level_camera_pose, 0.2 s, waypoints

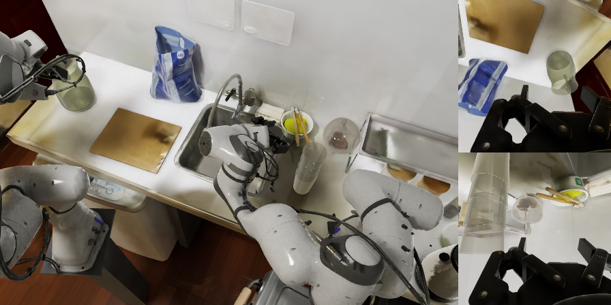R 184 991 702, 72 51 47, -55 1 84, 89. L -555 837 797, 3 88 47, -100 1 4, 88. Camera 1222, 0 85 53, 100 0 0
R546748425572551547445501584089 L361709449503588547400501504088

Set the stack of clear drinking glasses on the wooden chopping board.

R543755420581545539457500590089
